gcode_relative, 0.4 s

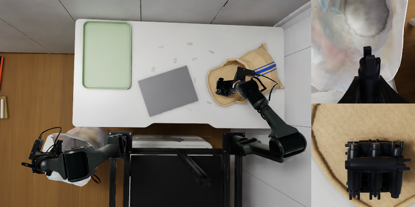R 298 -243 108, 18 -3 -98, -22 -98 -1, 99. L -71 606 84, -10 9 -99, 96 -25 -12, 13. Camera 160 190 1116, 4 -6 -100, 2 -100 6

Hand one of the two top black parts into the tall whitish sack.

T1 G91 G1 X0.1 Y-3.3 Z-2.2 A0.0 B-0.3 C0.1 S99.7
T2 G91 G1 X-9.9 Y3.1 Z-1.6 A0.0 B0.0 C0.2 S0.0
